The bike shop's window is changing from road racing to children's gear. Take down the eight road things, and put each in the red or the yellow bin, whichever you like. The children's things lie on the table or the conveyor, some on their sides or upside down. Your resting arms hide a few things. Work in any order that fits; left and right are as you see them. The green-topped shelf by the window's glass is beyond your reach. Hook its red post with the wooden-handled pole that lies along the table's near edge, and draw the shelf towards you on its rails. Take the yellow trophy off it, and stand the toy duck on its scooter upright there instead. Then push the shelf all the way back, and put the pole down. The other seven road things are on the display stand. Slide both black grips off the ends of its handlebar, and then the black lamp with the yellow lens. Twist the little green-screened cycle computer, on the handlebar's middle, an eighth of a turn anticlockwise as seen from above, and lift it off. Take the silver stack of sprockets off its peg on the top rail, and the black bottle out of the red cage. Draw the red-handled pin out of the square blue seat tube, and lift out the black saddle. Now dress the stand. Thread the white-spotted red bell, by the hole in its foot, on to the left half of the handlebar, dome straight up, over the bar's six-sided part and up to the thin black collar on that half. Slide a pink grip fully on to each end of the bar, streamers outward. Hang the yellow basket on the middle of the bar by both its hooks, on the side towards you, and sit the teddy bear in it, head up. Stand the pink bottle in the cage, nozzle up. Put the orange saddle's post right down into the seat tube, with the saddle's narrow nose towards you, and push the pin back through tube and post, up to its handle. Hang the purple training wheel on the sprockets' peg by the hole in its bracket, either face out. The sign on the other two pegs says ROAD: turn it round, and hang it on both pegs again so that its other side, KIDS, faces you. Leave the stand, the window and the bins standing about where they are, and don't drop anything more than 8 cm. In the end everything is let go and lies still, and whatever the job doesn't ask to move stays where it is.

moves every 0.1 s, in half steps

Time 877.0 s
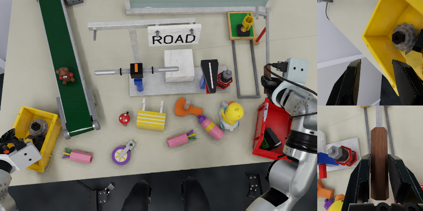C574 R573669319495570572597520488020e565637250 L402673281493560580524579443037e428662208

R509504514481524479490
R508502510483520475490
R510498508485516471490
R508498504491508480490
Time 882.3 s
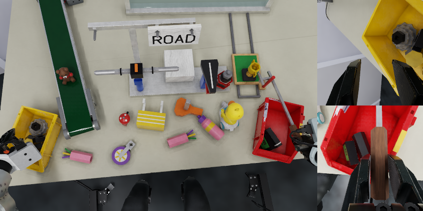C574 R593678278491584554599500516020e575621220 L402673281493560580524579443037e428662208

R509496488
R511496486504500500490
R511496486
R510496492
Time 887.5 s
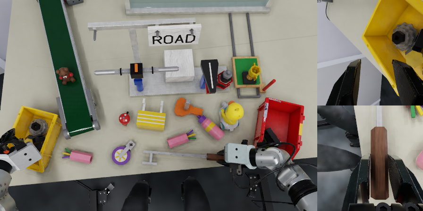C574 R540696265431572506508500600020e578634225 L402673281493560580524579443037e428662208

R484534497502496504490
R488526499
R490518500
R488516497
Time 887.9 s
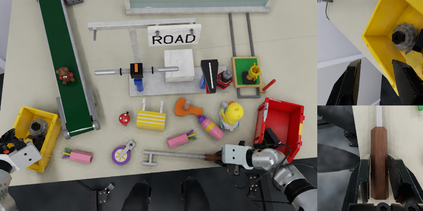C574 R540701266431572506508500600020e578638226 L402673281493560580524579443037e428662208

R488510497e498504510
R486506497e498500510
R488502495
R492504492
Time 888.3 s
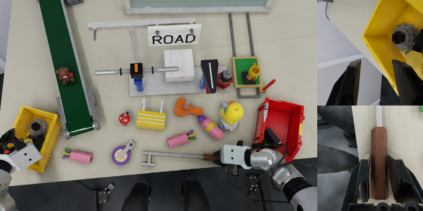C574 R539702266430572506507499600020e578638227 L402673281493560580524579443037e428662208

R492502494
R492500496
R494500498
R494500498
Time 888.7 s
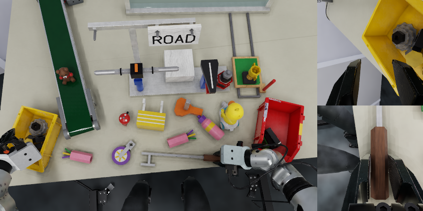C574 R539702266430572506507499600020e578638227 L402673281493560580524579443037e428662208

R496500500
R496500500
hold
R498500500500498500514
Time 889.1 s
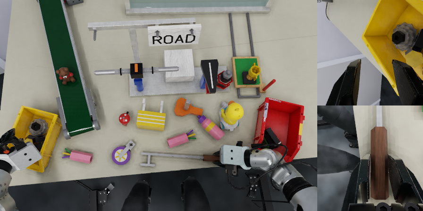C574 R539702265430571505507500600021e578638227 L402673281493560580524579443037e428662208

R498500500500498500514
R498500500502500500510
hold
hold
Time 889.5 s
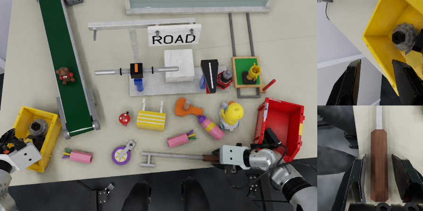C574 R539702265430571505507499600032e578638227 L402673281493560580524579443037e428662208

hold
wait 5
R502478500
R500456500
R495434520508494498500
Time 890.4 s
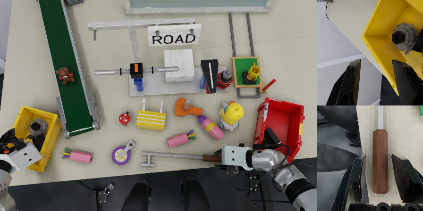C574 R540698265431572505506498600032e578635226 L402673281493560580524579443037e428662208

R486422541516490497500
R485418567530490493500
R486414585539494490500
R492420596543504490500
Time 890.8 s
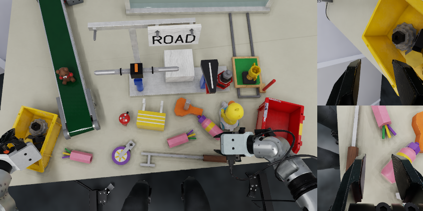C574 R537684277434573515500480598032e577631227 L402673281493560580524579443037e428662208

R497424602542514492500
R504436598534526500500
R510442595530534505500
R518450587524540509506
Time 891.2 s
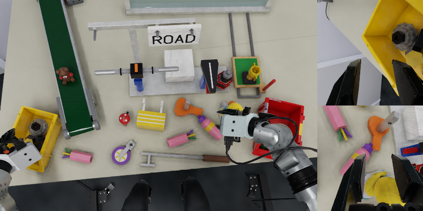C574 R538674292439570538513461591033e577632230 L402673281493560580524579443037e428662208

R520454581519542515506
R519458575515542519505
R521460569513542523500
R523464561511540523500
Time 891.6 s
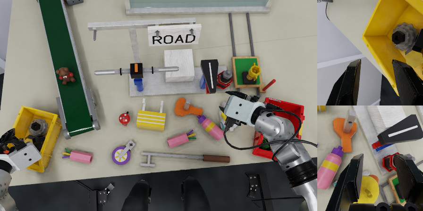C574 R542669304446561558539457582039e576633233 L402673281493560580524579443037e428662208

R525466557509540524500
R526470553509540526500
R528474549507540526500
R532480544505542526505
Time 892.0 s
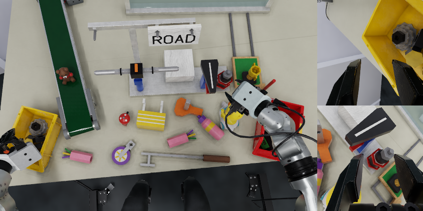C574 R548667312455553572562461568040e575635235 L402673281493560580524579443037e428662208

R532488542503542524505
R534492540503542526500
R536498538503544526500
R538500536503546526500
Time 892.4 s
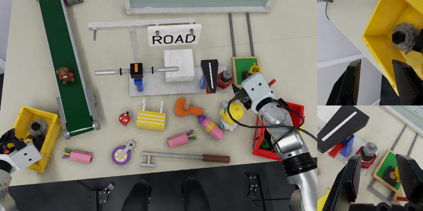C574 R555668319469547582582470548043e575638237 L402673281493560580524579443037e428662208

R539504532501546524500
R539508528499544524500
R537512524499542524500
R535516520499542524500
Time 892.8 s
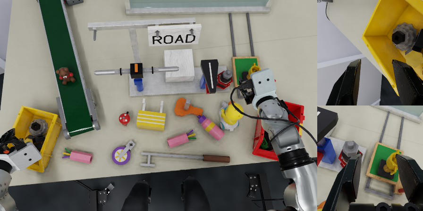C574 R562671323486546588595482525043e573641240 L402673281493560580524579443037e428662208

R531518519499542522500
R527520515499542520500
R525524513497542520500
R524522509499540518500
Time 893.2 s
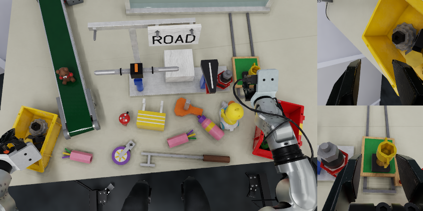C574 R568677324505548588600491499043e571645242 L402673281493560580524579443037e428662208

R520524509499538518500
R514522509499536516500
R508522508499532514500
R502510506500520510500
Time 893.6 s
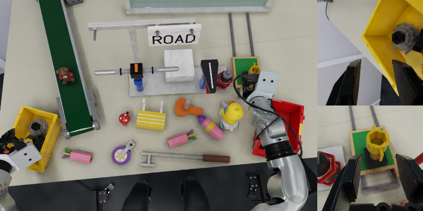C574 R571683324519551584598498479043e569649245 L402673281493560580524579443037e428662208

R498496508504508506500
R494490508
R490490508
R490492508
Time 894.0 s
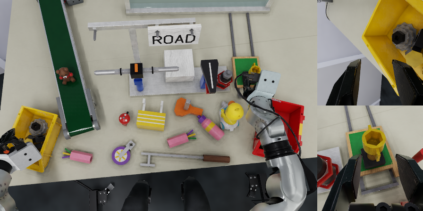C574 R572683325521551584597499476043e568649245 L402673281493560580524579443037e428662208

R488492507
R490492506
R494492504
R496494504
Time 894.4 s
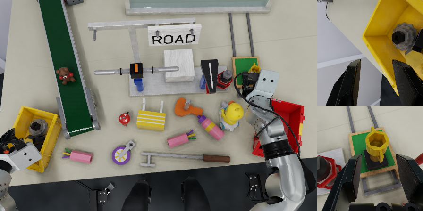C574 R571682325520550584597500477043e568650245 L402673281493560580524579443037e428662208

R496496502
hold
hold
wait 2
R503508512498502498500
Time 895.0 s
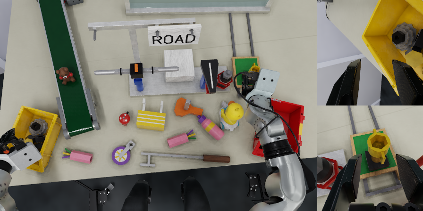C574 R570682326520550585597501477043e568649246 L402673281493560580524579443037e428662208

R507514524
R509518520
R519516515496504494500
R513514517
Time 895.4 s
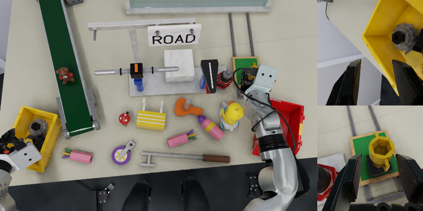C574 R571684330520550584597501475043e564650249 L402673281493560580524579443037e428662208

R511512517
R512512509
R510508510
R507508512
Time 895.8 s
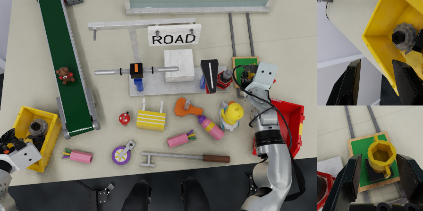C574 R571686332521551584597501475043e561650252 L402673281493560580524579443037e428662208

R509508514
R509510512
R508506508498498494477
R508504502498500494477
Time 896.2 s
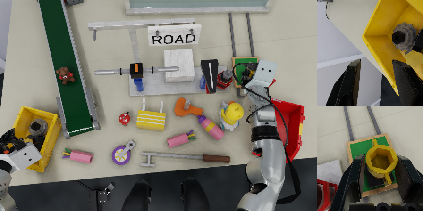C574 R572687334521551584597501475033e558650254 L402673281493560580524579443037e428662208

R504500500500498496487
R500502500500498496490
R500500500500498496490
R502502498498498496490
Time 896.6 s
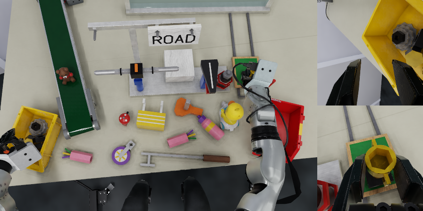C574 R572687334521550584597501475032e558650254 L402673281493560580524579443037e428662208

R502502498
R504502498
R504500498
R504500498
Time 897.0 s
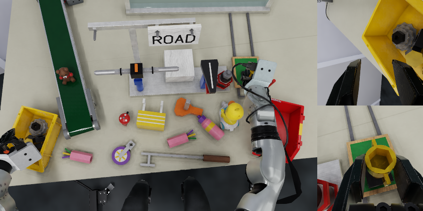C574 R572687334521550584597500476032e558650254 L402673281493560580524579443037e428662208

R504500498
hold
R502480498
R502458498
R496446498502490504490
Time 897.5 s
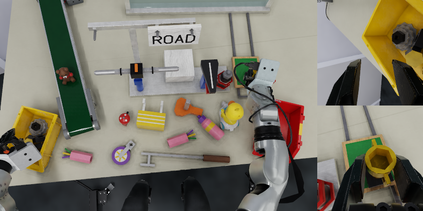C574 R574684333522552583597497476032e560648253 L402673281493560580524579443037e428662208

R484442501506478510490
R480452493505466516490
R473462487505458520490
R475464475507454524490
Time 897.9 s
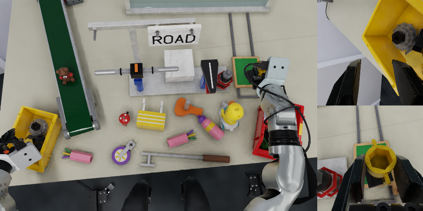C574 R573677330503552585600504495032e565643250 L402673281493560580524579443037e428662208

R480466465507454526490
R478460461507452520490
R482450457509452512490
R496450452508454498490
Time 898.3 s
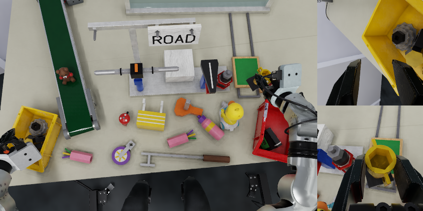C574 R572671322475550583597513521032e571639243 L402673281493560580524579443037e428662208

R502456446506456490490
R527464431495468486490
R546474418483480483490
R560496413473498483490
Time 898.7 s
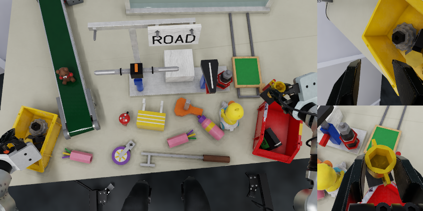C574 R578665310467557575593506536032e575634236 L402673281493560580524579443037e428662208

R566512417467508482490
R553536442473512485490
R548552462481514485490
R529558485492510492490
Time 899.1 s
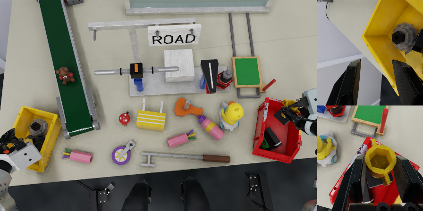C574 R588673299478573565595502530032e576632232 L402673281493560580524579443037e428662208

R514556499
R498550508
R494548508506498502490
R496534510506500502490
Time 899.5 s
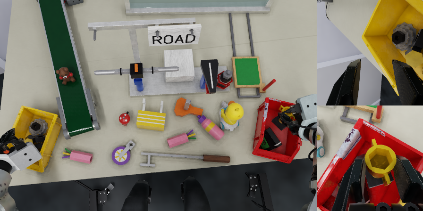C574 R589683298480574564596500529032e577635231 L402673281493560580524579443037e428662208

R494526510506500504490
R498522510506500504490
R500522506
R500512506
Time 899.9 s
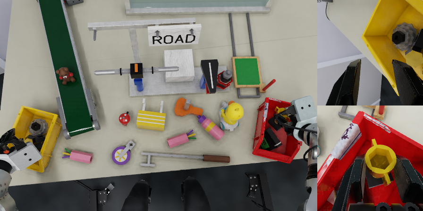C574 R588688298479573565596501530032e577637232 L402673281493560580524579443037e428662208

R500504504
R500498506
R500498506
R500498506
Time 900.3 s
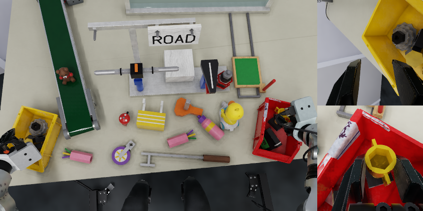C574 R589689298480573565596500529032e577638232 L402673281493560580524579443037e428662208

R498496504
R498496504
R498496504
R500496504
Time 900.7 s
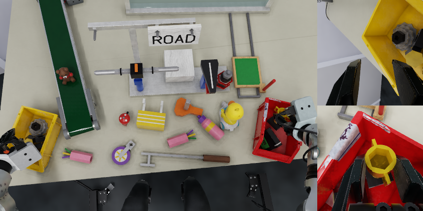C574 R588688299479572566596501529032e577638232 L402673281493560580524579443037e428662208

hold
hold
R498500500500500500514
R498500500500500500514
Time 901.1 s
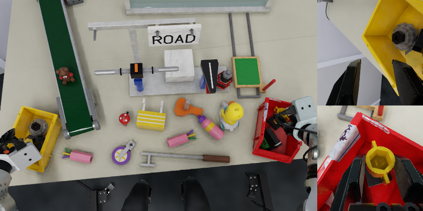C574 R588688299479572566596501529038e577638232 L402673281493560580524579443037e428662208

R500500500500500500510
hold
hold
hold
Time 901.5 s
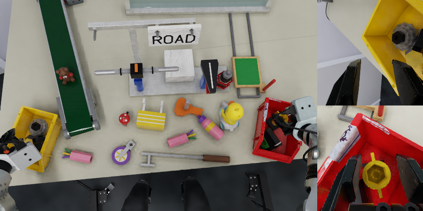C574 R588688299479572566596501529044e577638232 L402673281493560580524579443037e428662208

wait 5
R500478498
R500456498
R500428498
R502414498
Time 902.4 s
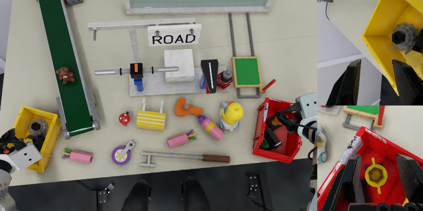C574 R588679300478571567596501529044e577634232 L402673281493560580524579443037e428662208

R478434491498484502500
R453462484496466506500
R423490480497446512524
R405502480501438516524
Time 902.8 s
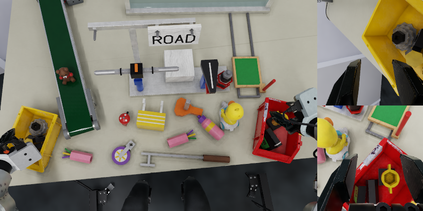C574 R579673298461570560587507549060e576632231 L402673281493560580524579443037e428662208

R405510476507440516523
R409510476511444519512
R415506482519452521506
R423504486527458519500
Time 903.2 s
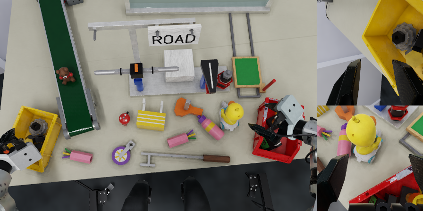C574 R565676293437562547567511574077e577633230 L402673281493560580524579443037e428662208

R432510499533470514500
R443512511538482508500
R465506514526492505500
R480498509514496505500
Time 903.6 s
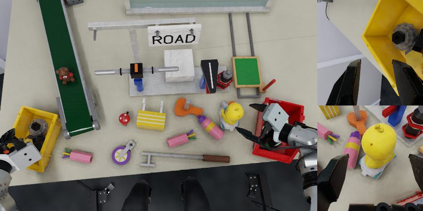C574 R557678293430551549558500582077e578636228 L402673281493560580524579443037e428662208

R492496504
R496498502
R496498500
hold
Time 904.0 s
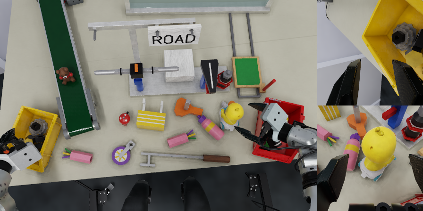C574 R556678294429550550557500582077e578636228 L402673281493560580524579443037e428662208

hold
hold
hold
hold
R492508510500496500500
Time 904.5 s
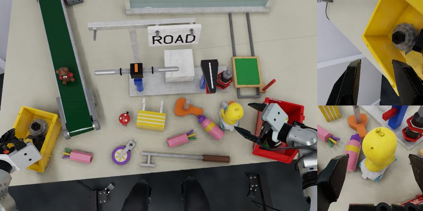C574 R556678294429549550557500582077e578636229 L402673281493560580524579443037e428662208

R485514519500492500500
R489514518498492498500
R493516512
R494516508
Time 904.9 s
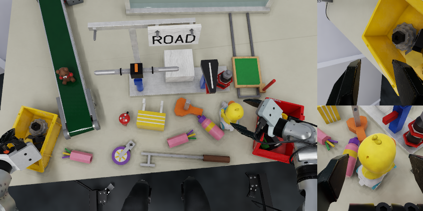C574 R553680297427549547555501584077e577639232 L402673281493560580524579443037e428662208

R488516509
R492510508
R492508508
R492510508
